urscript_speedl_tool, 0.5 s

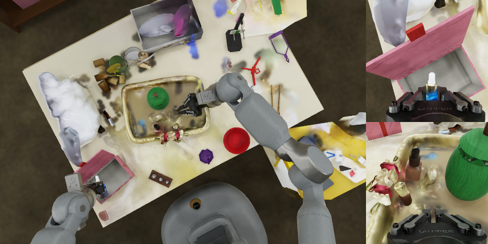R -19 1229 117, -62 76 -19, -29 0 96, 8. L -316 1152 -159, -1 99 12, 98 -1 22, 20. Camera 1263, 0 100 6, 100 0 0

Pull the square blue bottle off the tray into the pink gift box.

speedl(in_tool([-0.002, 0.000, -0.001, 0.00, -0.01, 0.00]), a=5) # right
rq_move(234) # right
speedl(in_tool([-0.019, -0.009, 0.067, 0.01, -0.01, 0.02]), a=5) # left
rq_move(255) # left
